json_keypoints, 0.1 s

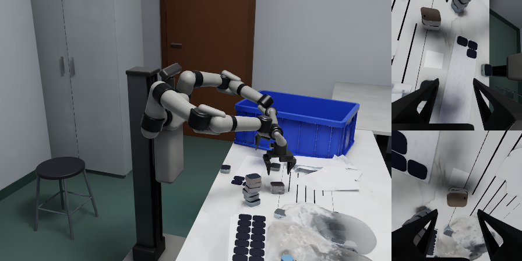R 563 -61 96, 0 0 -100, 92 40 0, 82. L 467 131 108, -16 -60 -78, -93 -17 32, 71. Base. Camera 744 -1685 871, -31 89 -34, 95 33 0
{"right": {"points": [563.6, -60.9, 216.5, 516.3, -81.3, 96.6, 610.3, -40.4, 96.4]}, "left": {"points": [485.6, 203.2, 202.1, 423.9, 123.4, 122.6, 509.2, 138.6, 93.7]}, "base": [0.0, 0.0, 0.000]}

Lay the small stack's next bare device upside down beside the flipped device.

{"right": {"points": [563.9, -63.7, 200.4, 516.2, -84.6, 80.7, 611.0, -45.0, 80.1]}, "left": {"points": [467.2, 210.7, 204.7, 406.9, 111.3, 149.8, 488.7, 126.5, 110.0]}}
